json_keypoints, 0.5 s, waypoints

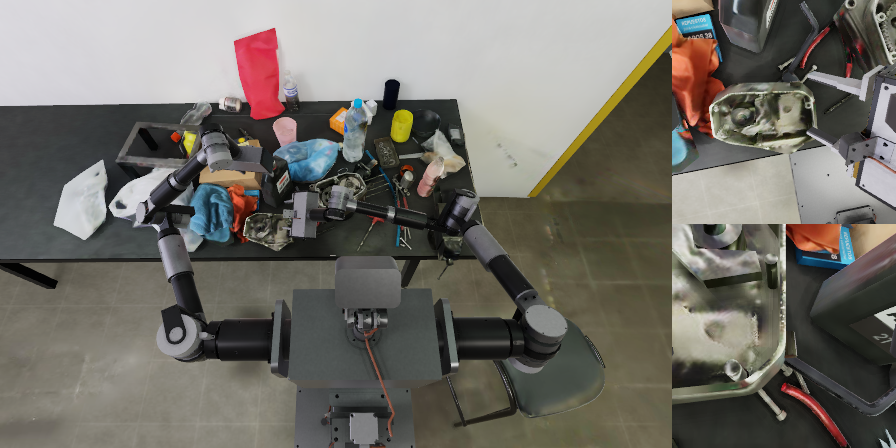R 467 235 145, 39 60 -70, 90 -8 44, 82. L 493 296 362, 30 -12 -95, -16 -98 7, 82. Camera -150 41 1261, 46 2 -89, 0 -100 -2
{"right": {"points": [419.8, 162.8, 228.2, 421.2, 239.1, 122.4, 512.5, 231.1, 167.0]}, "left": {"points": [457.0, 310.1, 475.5, 484.7, 245.6, 365.6, 501.4, 345.8, 358.2]}}

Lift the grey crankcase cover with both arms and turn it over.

{"right": {"points": [420.0, 162.9, 228.3, 421.5, 239.1, 122.5, 512.8, 231.1, 167.2]}, "left": {"points": [514.8, 379.6, 300.7, 487.8, 326.5, 184.7, 507.6, 426.3, 179.2]}}
